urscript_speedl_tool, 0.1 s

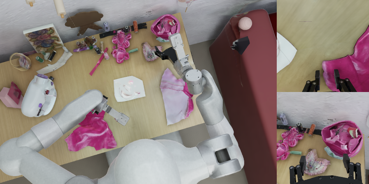R 109 1297 359, -37 59 72, 89 2 45, 71. L -174 1456 115, 0 100 0, -51 0 -86, 28. Camera 1484, 0 99 12, 100 0 0

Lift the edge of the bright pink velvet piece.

speedl(in_tool([0.000, 0.000, 0.000, 0.00, 0.00, 0.00]), a=5) # right
rq_move(0) # right
speedl(in_tool([-0.019, -0.015, 0.022, 0.00, 0.00, 0.00]), a=5) # left
rq_move(159) # left
